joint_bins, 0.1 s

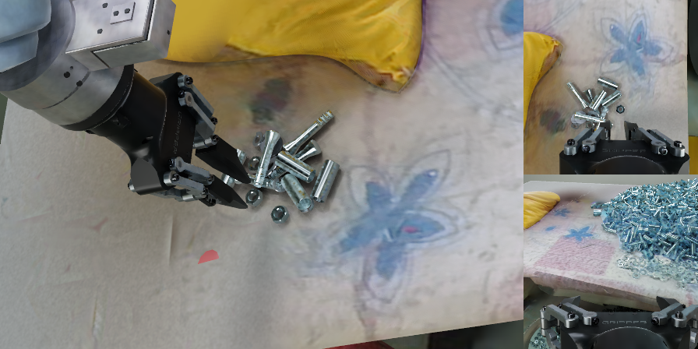R joints -112 77 72 135 20 -33 -39, 297 -330 111, 78 23 -58, 26 -96 -3, 103. L joints 125 63 -58 -85 -56 20 42, 511 232 43, 0 0 -100, -100 7 0, 21. Camera 109 -233 710, 46 49 -74, 4 -84 -54

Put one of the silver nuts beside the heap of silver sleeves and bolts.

128 128 128 128 128 128 128 255 128 128 127 127 128 129 128 49
